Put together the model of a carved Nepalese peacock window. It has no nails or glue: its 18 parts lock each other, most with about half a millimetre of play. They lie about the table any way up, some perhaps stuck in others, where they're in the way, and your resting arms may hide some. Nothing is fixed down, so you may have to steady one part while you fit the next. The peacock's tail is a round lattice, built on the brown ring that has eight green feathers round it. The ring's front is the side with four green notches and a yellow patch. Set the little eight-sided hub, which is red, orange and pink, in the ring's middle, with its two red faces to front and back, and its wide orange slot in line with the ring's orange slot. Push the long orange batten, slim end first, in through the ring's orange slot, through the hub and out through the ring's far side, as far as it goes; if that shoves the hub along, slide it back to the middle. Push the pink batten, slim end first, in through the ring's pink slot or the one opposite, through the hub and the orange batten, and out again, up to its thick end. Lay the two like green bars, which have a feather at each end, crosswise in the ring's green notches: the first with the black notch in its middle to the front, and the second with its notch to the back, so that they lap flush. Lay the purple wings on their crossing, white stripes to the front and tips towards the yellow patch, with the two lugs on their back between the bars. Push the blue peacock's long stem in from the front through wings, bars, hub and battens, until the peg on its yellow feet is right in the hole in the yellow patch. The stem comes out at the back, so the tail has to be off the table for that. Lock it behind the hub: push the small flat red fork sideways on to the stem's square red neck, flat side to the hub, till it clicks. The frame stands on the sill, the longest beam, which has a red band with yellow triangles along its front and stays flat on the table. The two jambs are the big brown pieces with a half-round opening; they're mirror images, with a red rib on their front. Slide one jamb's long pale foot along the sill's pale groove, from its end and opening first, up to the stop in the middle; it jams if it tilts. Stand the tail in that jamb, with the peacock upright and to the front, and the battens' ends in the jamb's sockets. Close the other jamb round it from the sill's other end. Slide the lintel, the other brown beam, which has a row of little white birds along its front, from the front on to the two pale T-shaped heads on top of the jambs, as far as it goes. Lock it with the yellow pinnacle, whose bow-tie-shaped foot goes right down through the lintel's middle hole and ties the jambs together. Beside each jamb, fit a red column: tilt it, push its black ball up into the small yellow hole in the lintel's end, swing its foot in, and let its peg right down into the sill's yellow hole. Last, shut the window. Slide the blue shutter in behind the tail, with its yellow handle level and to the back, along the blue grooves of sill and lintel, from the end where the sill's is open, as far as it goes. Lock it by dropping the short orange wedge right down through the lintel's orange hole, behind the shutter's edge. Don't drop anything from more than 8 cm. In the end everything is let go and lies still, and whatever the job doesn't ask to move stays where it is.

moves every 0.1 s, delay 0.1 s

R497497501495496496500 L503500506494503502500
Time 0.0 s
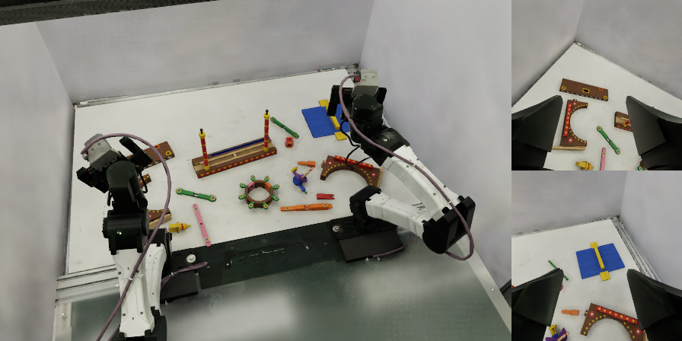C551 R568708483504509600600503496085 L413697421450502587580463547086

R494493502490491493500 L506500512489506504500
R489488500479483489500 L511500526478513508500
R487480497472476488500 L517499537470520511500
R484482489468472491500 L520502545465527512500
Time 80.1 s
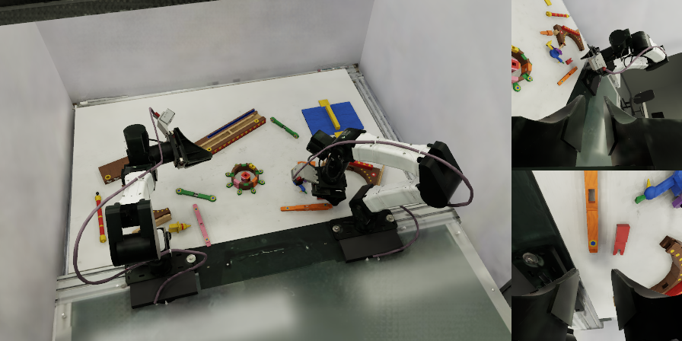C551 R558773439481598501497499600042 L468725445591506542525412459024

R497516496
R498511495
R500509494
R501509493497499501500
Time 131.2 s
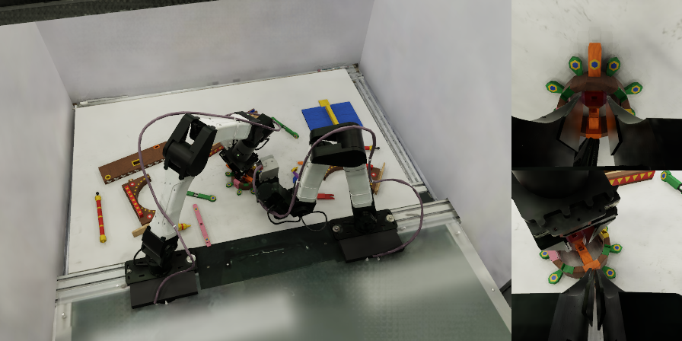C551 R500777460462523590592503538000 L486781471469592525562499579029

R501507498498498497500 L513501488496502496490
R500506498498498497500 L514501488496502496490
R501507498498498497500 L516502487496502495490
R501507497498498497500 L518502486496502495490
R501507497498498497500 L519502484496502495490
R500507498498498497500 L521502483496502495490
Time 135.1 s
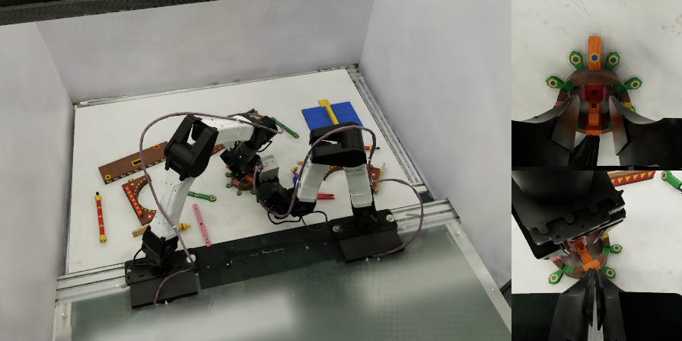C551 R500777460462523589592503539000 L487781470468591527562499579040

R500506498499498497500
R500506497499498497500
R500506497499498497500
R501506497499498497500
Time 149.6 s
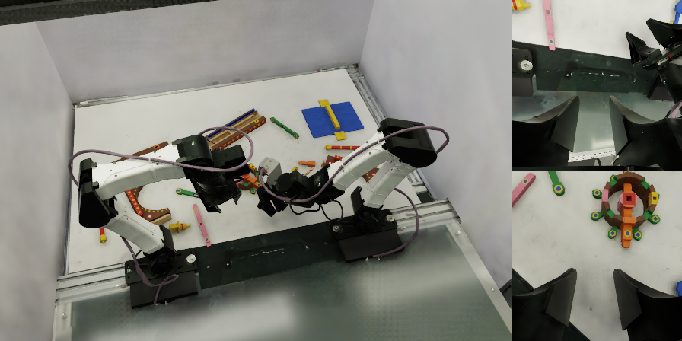C551 R505771439433553551561500579049 L479738408505592539588477541040

R496496500 L480571494505502514500
R497498499 L477568497505502513500
R498499499 L475565499505502513500
R498500498 L480555503505501509500
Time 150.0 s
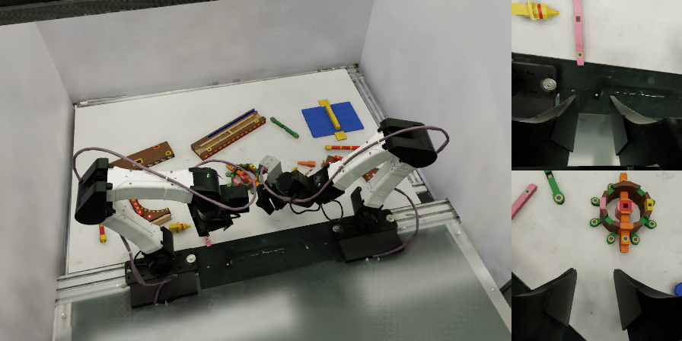C551 R504770439432551553562501578049 L469761404489591541593494537040

R498500498 L485547506505500507500
R498500498 L494536509505500503500
R499500498 L500529510504500500500
L504517509503500499500
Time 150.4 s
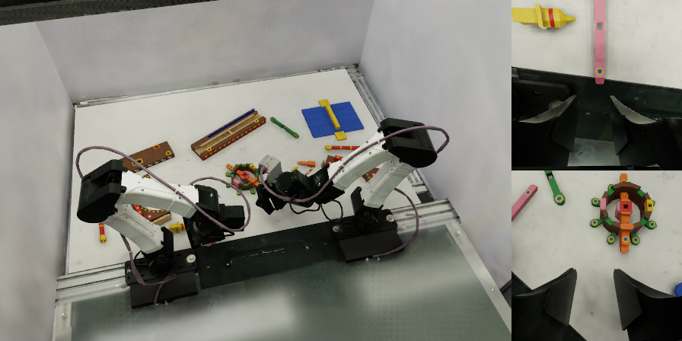C551 R504770439432550553562501578049 L463777404483588544594501535040

L505509507
L503504506
L500503505
L498503504501500503500
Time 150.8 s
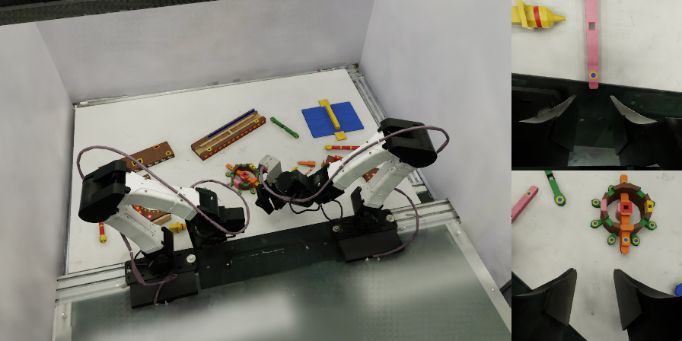C551 R504770439432550553562501578049 L464778404486588544594498535040

L496503504501499503500
L496502503501499503500
L497501502
L498500501
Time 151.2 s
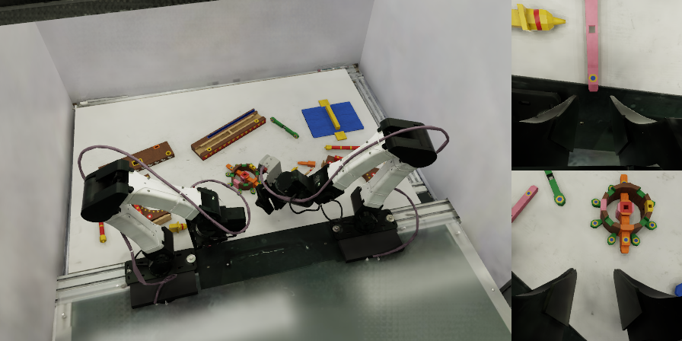C551 R504770439432550553562501578049 L464779405484588545594499535040

hold
hold
hold
L498504501
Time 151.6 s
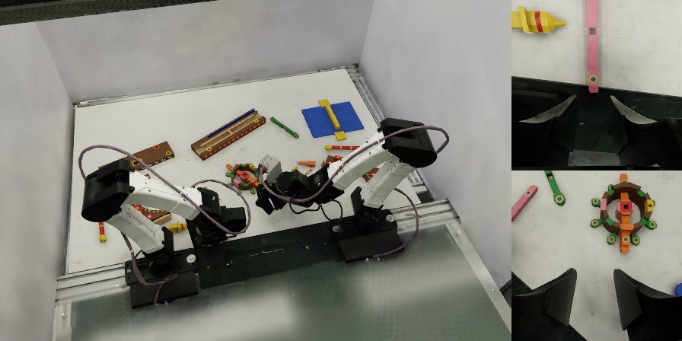C551 R504770439432551553562501578049 L464779406483587545594499535040

L497507503
L497510504
L499510503
L502509503
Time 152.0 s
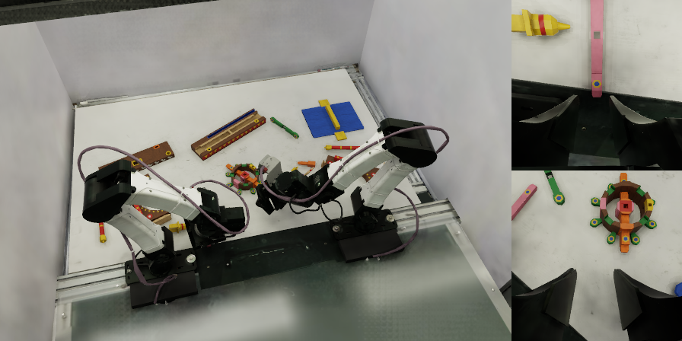C551 R504770439432551553562501578049 L462781406481587545593501536040

L503509503
L502509503
L503507502
L503504501
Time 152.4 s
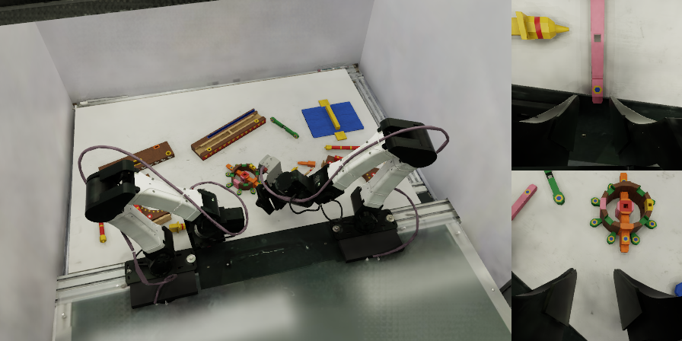C551 R504770439432551553562501578049 L462783407481587545593501536040

L504502501
L503501501
hold
hold
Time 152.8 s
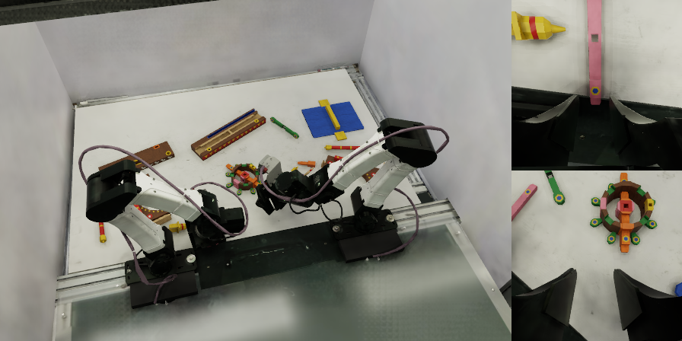C551 R504770439432551553562501578049 L463784407482587545593500536040

L501501500501500500460
L500501500501500500460
L500500500500500500474
L500500499500500500488
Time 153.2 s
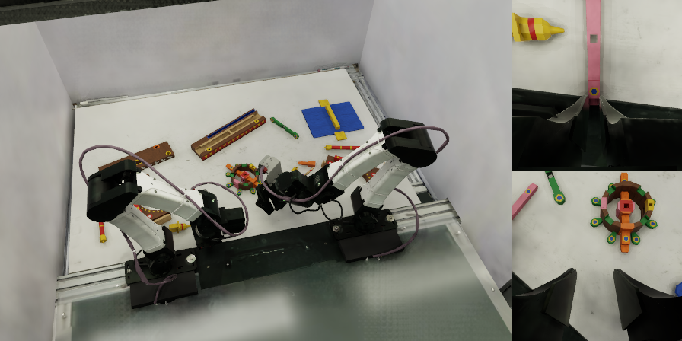C551 R504770439432551553562501578049 L463784408482587546593500536013

L500500499500500500488
L500500499500500499488
hold
hold
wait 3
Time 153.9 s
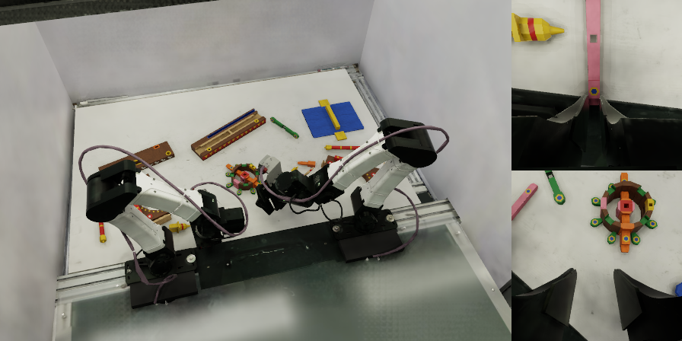C551 R504770439432551553562501578049 L463784408483587546593500536014

hold
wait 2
L500490499
L500479500
L506463503501499496490
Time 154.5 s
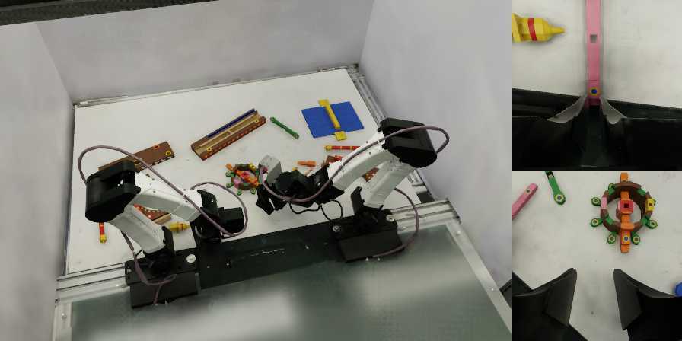C551 R504770439432551553562501578049 L462783408483587546593500536014

L514449506501499492490
L521433512501502484490
L520423516501504480490
L506428513498514484490
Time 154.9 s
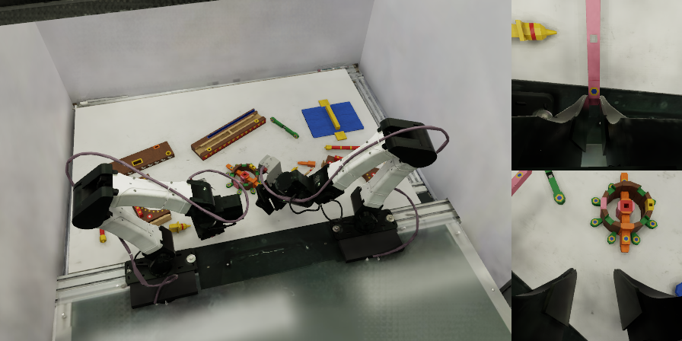C551 R504770439432551553562501578049 L468767411497587549591483537014

L494438506497525490490
L483465498496536501490
L479483493496543508490
L483501493497549511490
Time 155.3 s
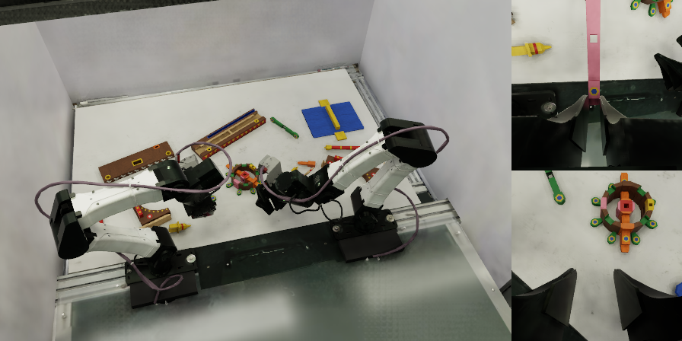C551 R504770439432551553562501578049 L463752415513587548595475521014

L486511495499551511490
L489524502502552511490
L494533509505553509490
L500539521509551507490
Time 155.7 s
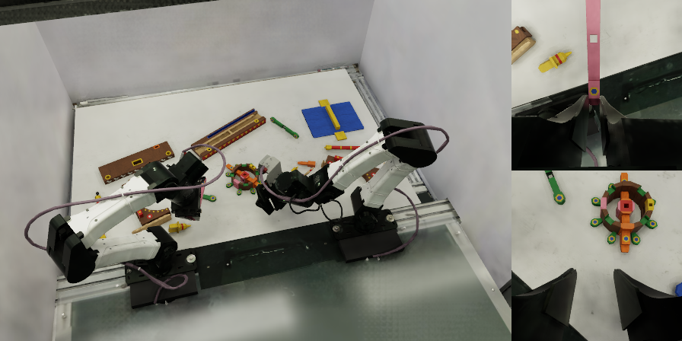C551 R504770439432551553562501578049 L456758413515591539599488489014

L504542532513550504490
L510537538516543501490
L514532543517537499490
L521520543517529496490
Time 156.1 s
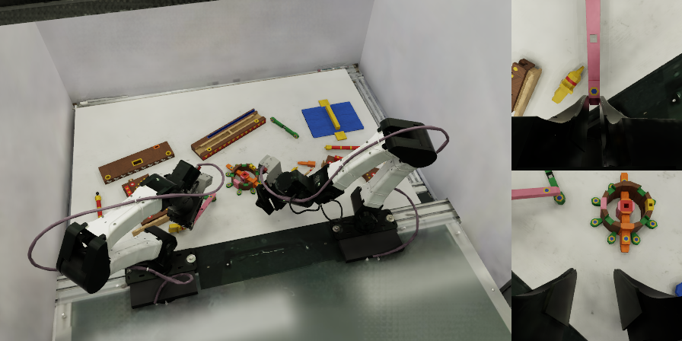C551 R504770439432551553562501578049 L450777417519592533587500451014

L524513542516521494490
L526506538514514493490
L525504532510510493490
L522498526509507493490
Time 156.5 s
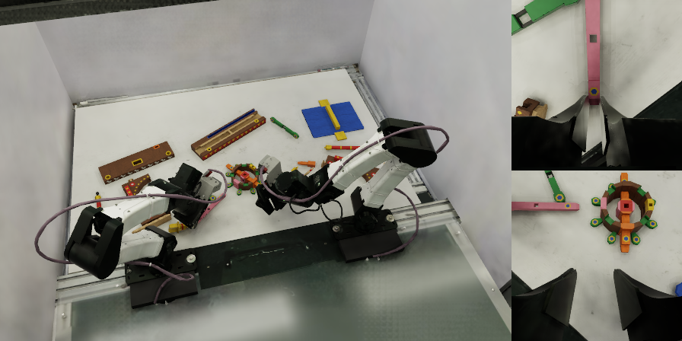C551 R504770439432551553562501578049 L452783424523590536580504440014

L519495519507506493490
L516493514506505493490
L514493512505505494490
L514493510505505494490
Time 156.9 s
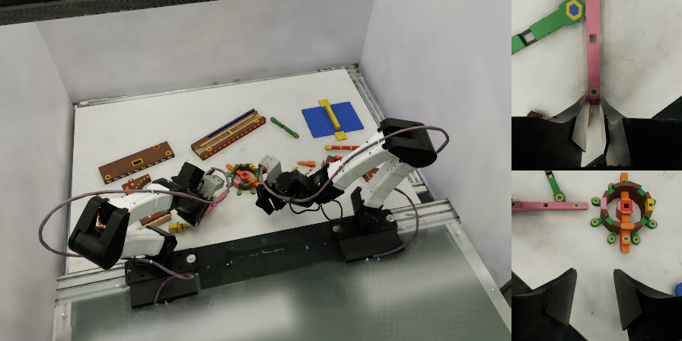C551 R504770439432551553562501578049 L454784427524589538579505439014

L514494509504505494490
L512494508503504495490
L509495506502503496490
L505497504502502498490
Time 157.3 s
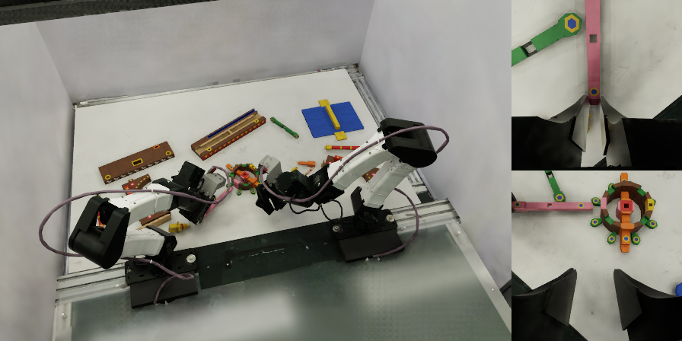C551 R504770439432551553562501578049 L457783429529587539577503436014

L503497503
L501497503
L500498502
L500498501
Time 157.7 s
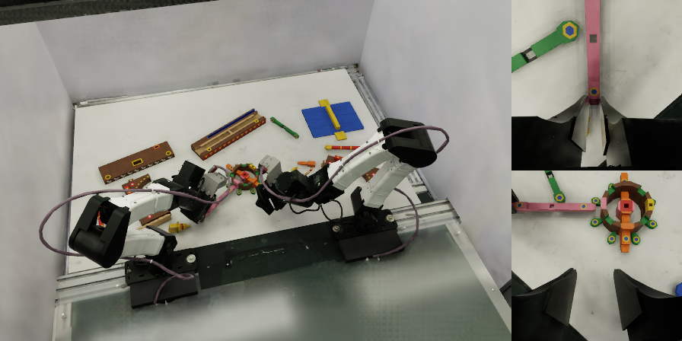C551 R504770439432551553562501579049 L458782429530586540576503435014

L500498501
L500498501
L500498501
L500498501
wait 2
L500499501498499501490
L500499501497499502490
L500500501496499502490
L499503498495499503490
L498504495495499503490
L497504495496499503490
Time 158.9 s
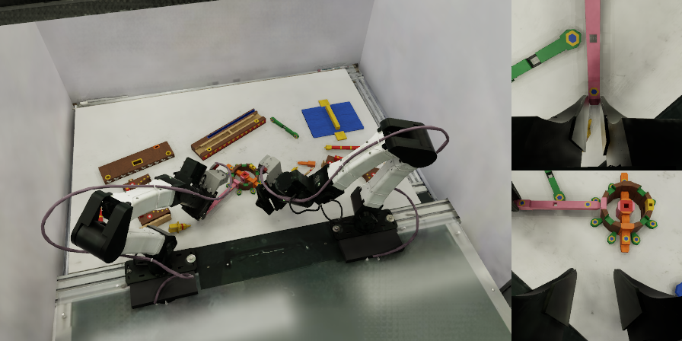C551 R504770439432551553562501579049 L458782431529587539576503435014

L497503496497499502490
L497503496497498501490
L497503496497498501490
L498502497
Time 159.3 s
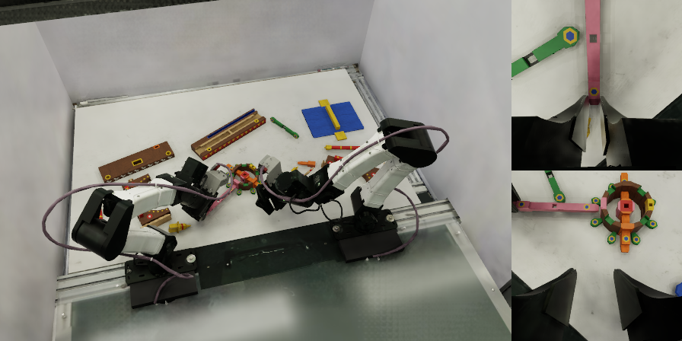C551 R504770439432551553562501579049 L458782430529588538576503435014

L498501499
hold
hold
hold
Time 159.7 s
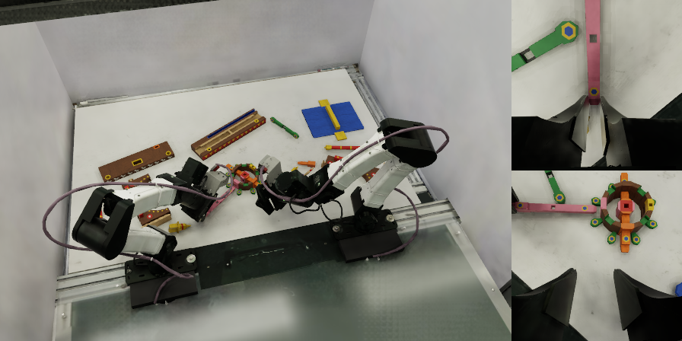C551 R504770439432551553562501579049 L458782429528589536577502436014

L502500502
L503500504
L504500506
L505499508
L506498509
L507498510503500498490
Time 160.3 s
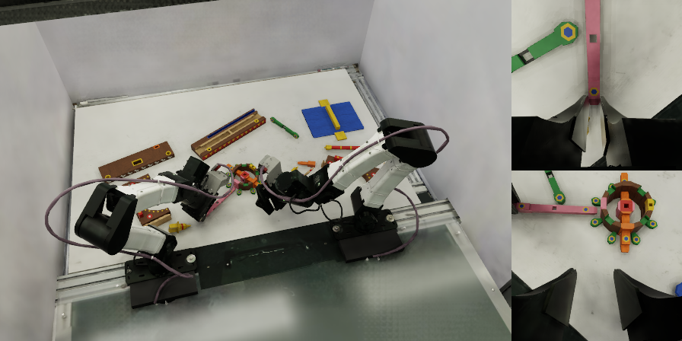C551 R504770439432551553562501579049 L458783430526590534577502436014

L506498510503500498490
L506498509503500498490
L505497507503500498490
L505497507504500498490
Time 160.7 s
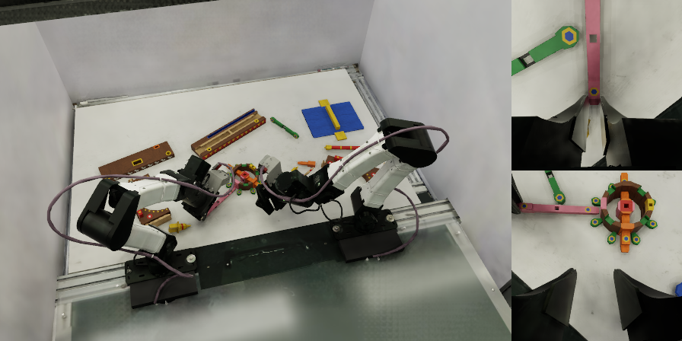C551 R504770439432551553562501579049 L458783431526590534577502436014

L504497506504500498490
L504497506504501498490
L504497505503501498490
L503498504
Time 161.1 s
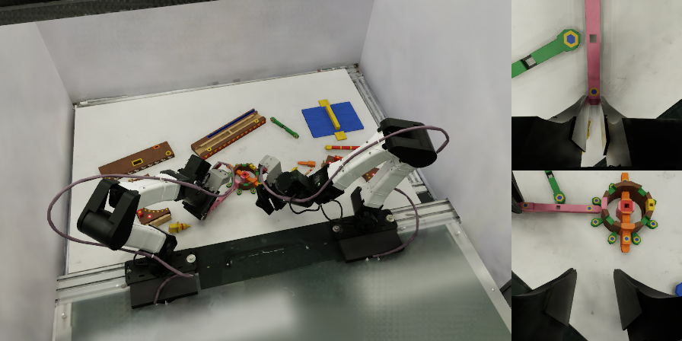C551 R504770439432551553562501579049 L459783431526590535577502437014

L503498503
L502499502
hold
hold
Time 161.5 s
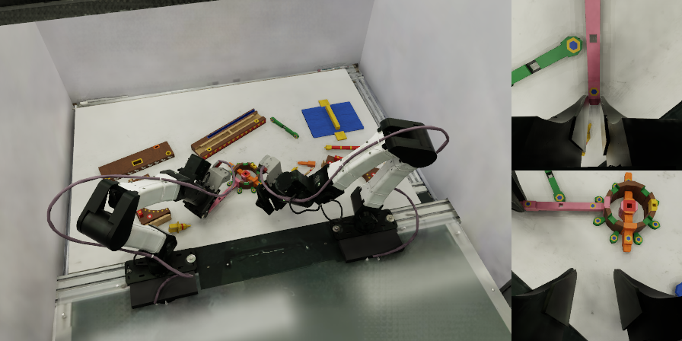C551 R504770439432551553562501579049 L460782433528589537577502437014

L500501498
L500501498
L500501498
L500501498
L500501498
L500501498
L500501498
L497501497499502500490
L494501497
L493501497
L491502495498503501490
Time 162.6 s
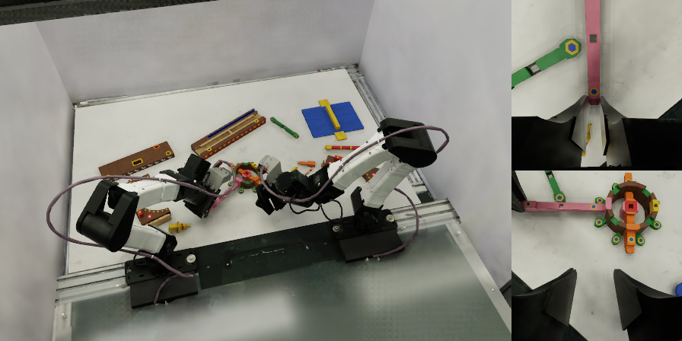C551 R504770439432551553562501579049 L460782433530588538576502435014

L488504493497503501490
L489505492497502502490
L490506492497501502490
L493507491496500502490
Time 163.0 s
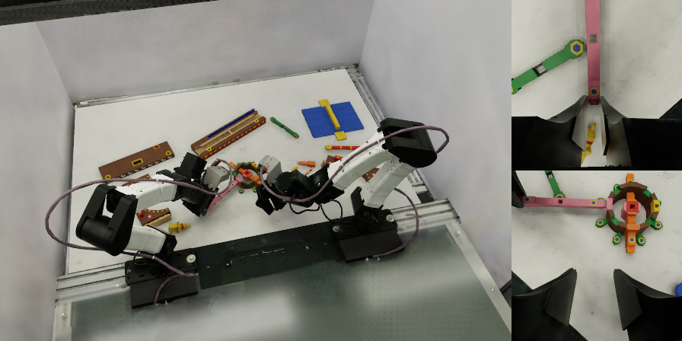C551 R504770439432551553562501579049 L459780434532587539574503433014

L492508490495500502490
L492508490495499502490
L492508490495499503490
L493508491495499503490
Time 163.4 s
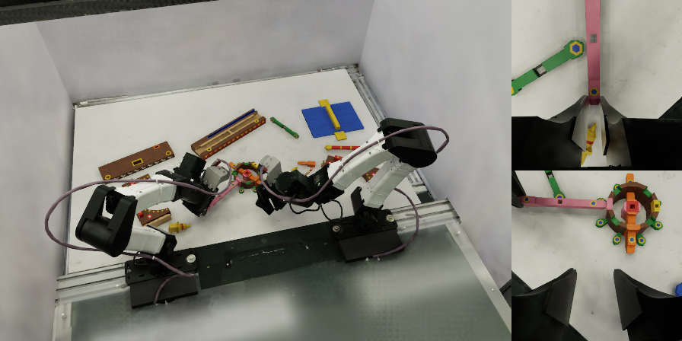C551 R504770439432551553562501579049 L459781433532587538573502432014

L495505493496499502490
L496503496
L497503498
L499502499
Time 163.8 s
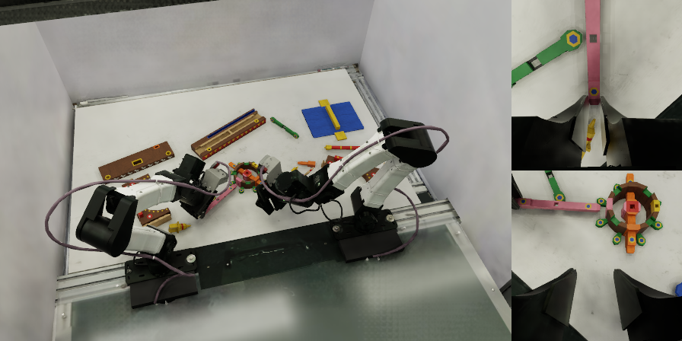C551 R504770439432551553562501579049 L457782432530589535574502433014

hold
hold
hold
hold
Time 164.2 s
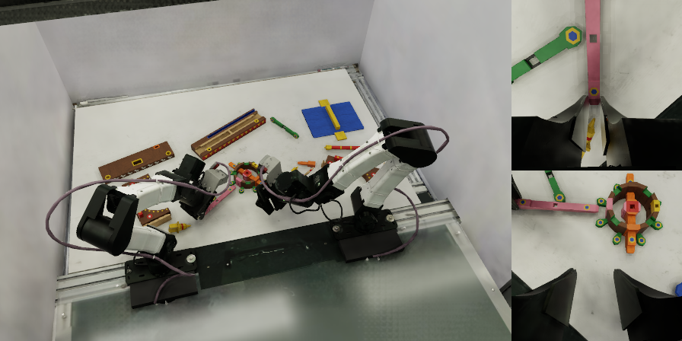C551 R504770439432551553562501579049 L457782431530589534574501433014

L502499502
L504500503
L505499504501499500490
L507498506
L509496509503498499490
L509495511503497499490
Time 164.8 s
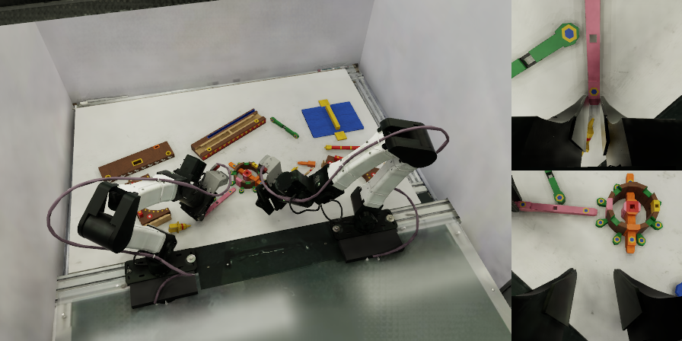C551 R504770439432551553562501579049 L457784430529590532574500432014

L510494513504497499490
L509494514504497499490
L509493514504497499490
L509493514504497499490
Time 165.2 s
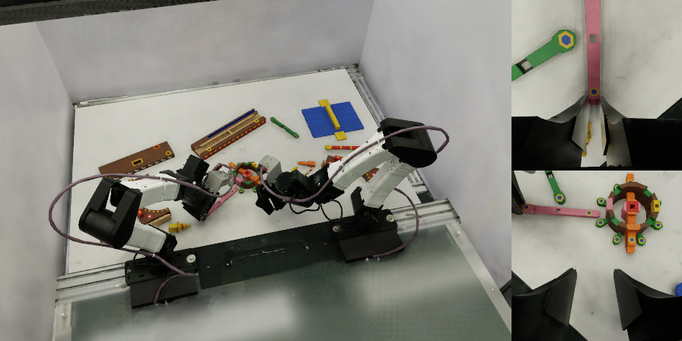C551 R504770439432551553562501579049 L459784431529590533574500433014

L508493512504497499490
L507493511504497499490
L506493510504497499490
L506493510503498499490
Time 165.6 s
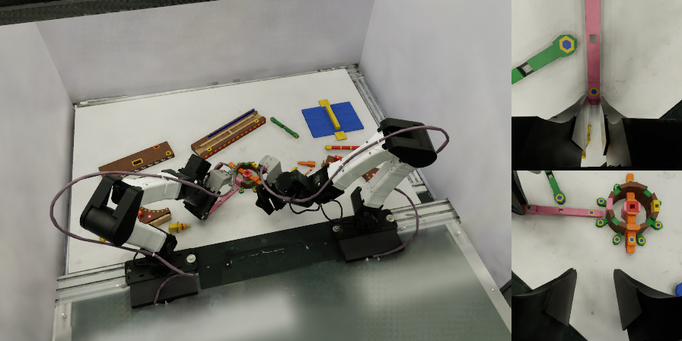C551 R504770439432551553562501579049 L460784432529590533575500434014

L506493510504498499490
L505493510504498499490
L505493510504498499490
L504493509503499499490
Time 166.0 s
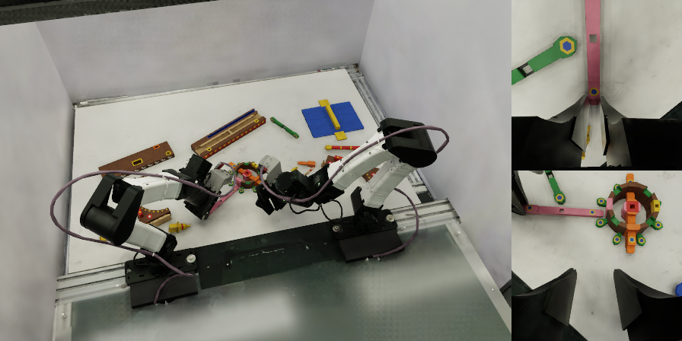C551 R504770439432551553562501579049 L460784432528590534576501435014

L504494508503499499490
L503496505
L502498502
hold
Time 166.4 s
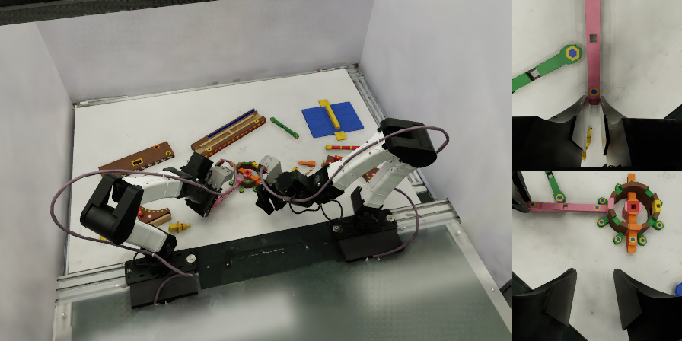C551 R504770439432551553562501579049 L461783434528589536576502435014

hold
hold
L502500504500501500508
L505499507
L505500506
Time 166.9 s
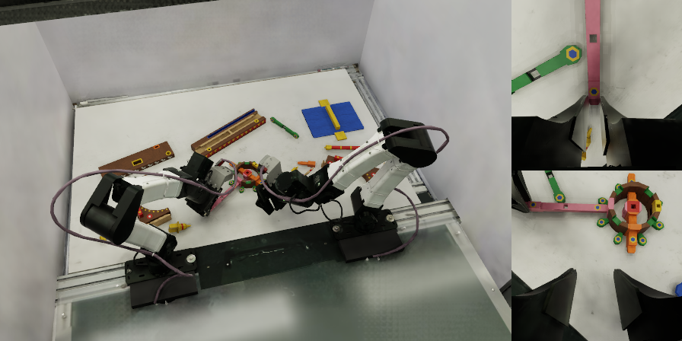C551 R504770439432551553562501579049 L461782435528589536576502435014

L505500507
L505500506
L506500507
L506500508
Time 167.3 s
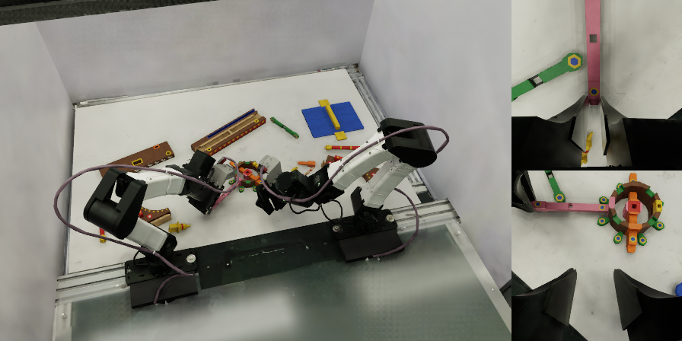C551 R504770439432551553562501579049 L463782437528589536576502435014

L507500508
L506500507
L504500505
L502500503
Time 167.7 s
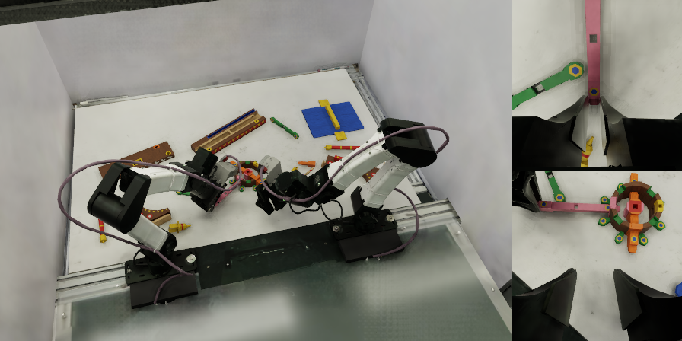C551 R504770439432551553562501579049 L464782438528589536576502435014

hold
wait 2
R496501506495504498500
R492502511490507496500
R486499523480515494500
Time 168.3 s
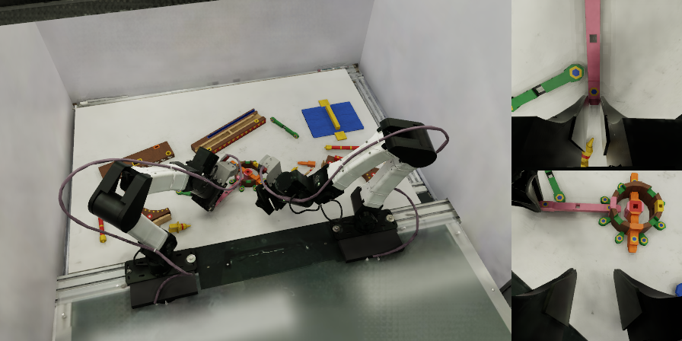C551 R503770440433552553563502577049 L464782439528589536576502435014

R486498533472522491500
R493498537466527490500
R502501535463528489500
R515506528462528488500
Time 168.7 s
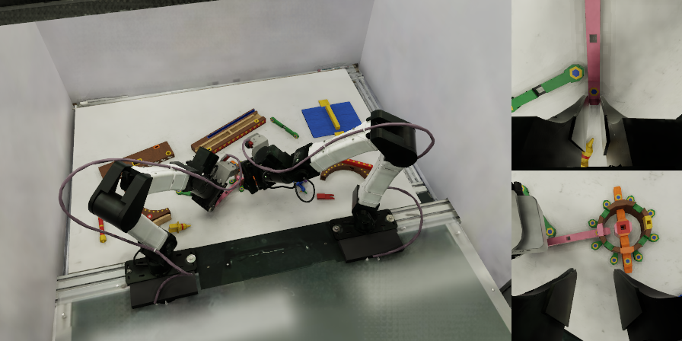C551 R495765453446564554578515560049 L464782439528589536576502435014

R521508523462528489500
R525507521461529490475
R526505520461531491475
R528504521459535493481
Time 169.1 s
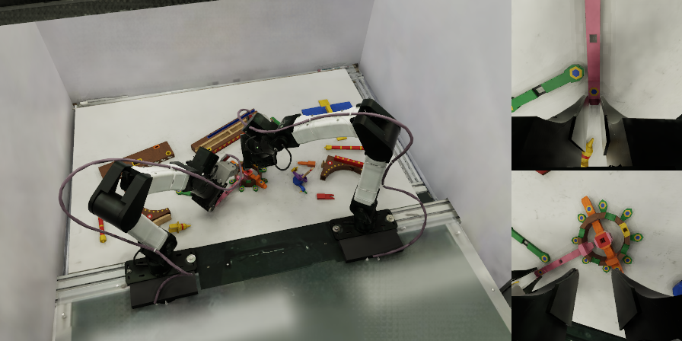C551 R496763466464583544593525529035 L464782439528589536576502435014

R529503520458537494500
R531506518458540495500
R530507517457541495500
R527515513457541496500
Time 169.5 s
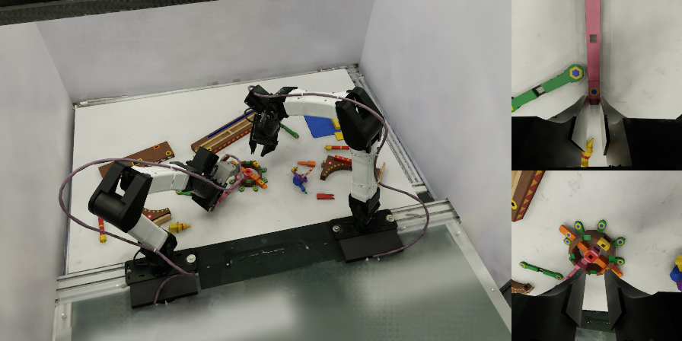C551 R501763480478595524595526485025 L464782439528589536576502435014

R523521511458541496500
R515533500462536496500
R507541491467530496500
R499537481476520497500
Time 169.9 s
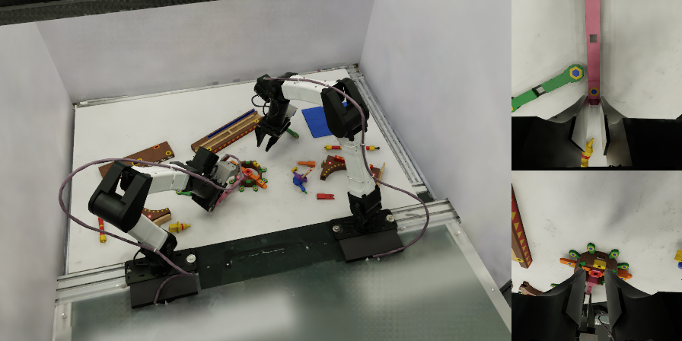C551 R506771489485599500582513445025 L464782439528589536576502435014

R494530478483513498500
R493521480490508499500
R494520480492505499500
R498518479492503498500
